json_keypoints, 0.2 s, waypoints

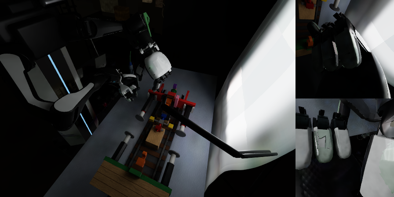R 258 159 68, 8 -17 -98, -9 -98 16, 46, tips 38 103 69, 40 32 75, 23 74 8, 39 72 -5, 53 72 -17. L 395 100 276, -31 -39 -87, 95 -14 -28, 61, tips 26 -115 75, 29 -29 78, 20 -74 9, 32 -73 -5, 47 -73 -20. Camera 619 -317 679, -32 60 -73, 88 47 0
{"right": {"points": [248.8, 179.7, 186.2, 261.0, 191.5, 62.9, 255.0, 126.8, 73.7], "thumb": [38.2, 103.5, 69.4], "index": [39.7, 32.3, 75.1], "middle": [23.4, 73.7, 8.3], "ring": [38.7, 71.8, -4.9], "little": [52.8, 72.4, -16.6]}, "left": {"points": [432.9, 146.5, 379.6, 433.6, 94.5, 264.2, 357.0, 105.7, 286.9], "thumb": [26.3, -115.3, 75.0], "index": [29.2, -28.6, 78.0], "middle": [19.5, -73.9, 8.9], "ring": [32.0, -72.9, -4.8], "little": [47.4, -72.7, -19.8]}}

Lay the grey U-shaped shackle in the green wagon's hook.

{"right": {"points": [237.7, 170.1, 194.9, 262.2, 157.1, 77.7, 260.6, 137.5, 81.2], "middle": [23.3, 73.7, 8.2], "ring": [38.6, 71.8, -5.0], "little": [52.8, 72.4, -16.7]}, "left": {"points": [431.7, 124.7, 387.5, 439.1, 65.0, 275.0, 356.2, 71.9, 299.2], "thumb": [26.4, -115.1, 75.0], "index": [29.2, -28.8, 78.0], "little": [47.3, -72.7, -19.9]}}
